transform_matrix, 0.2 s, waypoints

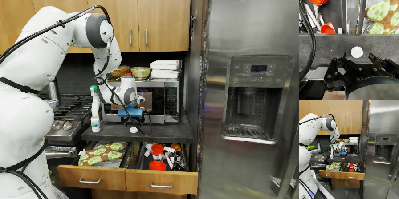R 642 131 33, 19 8 -98, -44 90 -1, 87. Camera -137 -482 498, 81 51 -27, 52 -85 -2
matrix: -0.878 -0.440 0.185 0.642 -0.432 0.898 0.085 0.131 -0.204 -0.006 -0.979 0.033; gripper: 0.087

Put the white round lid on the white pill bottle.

matrix: -0.879 -0.439 0.187 0.646 -0.430 0.899 0.085 0.132 -0.205 -0.006 -0.979 0.024
